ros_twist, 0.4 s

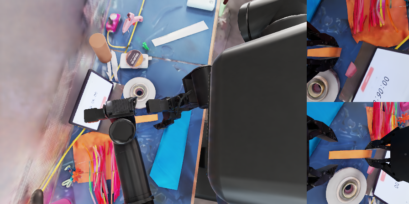R 213 -114 46, 43 16 -89, 34 -94 -1, 70. L 330 -74 57, 3 1 -100, 34 -94 0, 30. Camera 187 43 925, 5 -25 -97, -98 -20 0

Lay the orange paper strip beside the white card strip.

right_twist: {linear: {x: 0.027, y: 0.004, z: -0.020}, angular: {x: 0.00, y: -0.04, z: 0.02}}
right_gripper: {position: 0.046}
left_twist: {linear: {x: 0.000, y: 0.000, z: 0.000}, angular: {x: 0.00, y: 0.00, z: 0.00}}
left_gripper: {position: 0.027}
